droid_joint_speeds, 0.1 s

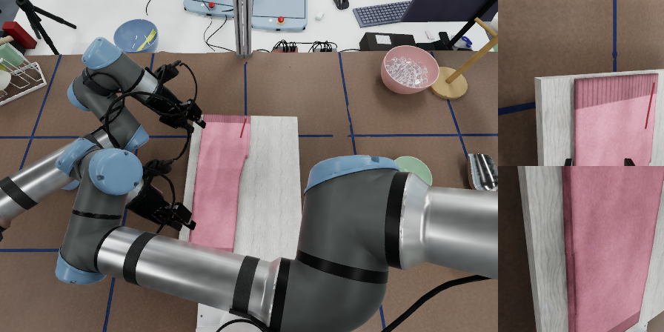R joints 17 5 29 -121 113 74, 262 159 132, -36 -53 -77, -2 -82 57, 52. L joints -50 -132 -62 -150 -147 -74, 568 147 131, -16 -56 -81, -3 -82 58, 51. Camera 193 -18 797, 34 0 -94, -1 -100 0

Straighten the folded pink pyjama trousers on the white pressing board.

[0.00, 0.01, -0.03, 0.01, 0.00, 0.00, 0.41, 0.00, 0.00, 0.01, 0.00, 0.00, 0.00, 0.42]
